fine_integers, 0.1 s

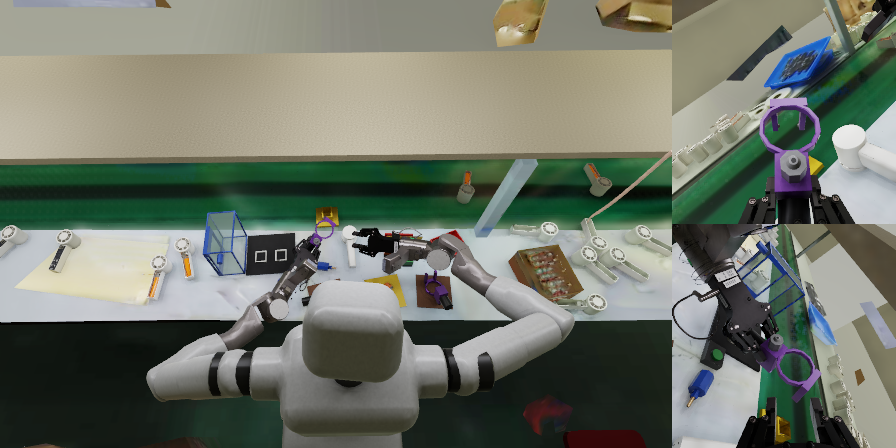R 429 -45 204, 31 92 -23, 63 -2 78, 32. L 456 93 139, 89 -46 -7, -43 -77 -47, 30. Camera -139 25 1234, 52 -1 -85, -1 -100 0
42879,-4508,20380,-10859,-20532,-18105,3191,45582,9350,13884,-20274,10611,-21360,2990

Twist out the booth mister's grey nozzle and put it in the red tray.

41960,-2448,19729,-10848,-19218,-17945,3196,45623,7444,15204,-18572,12311,-21930,0
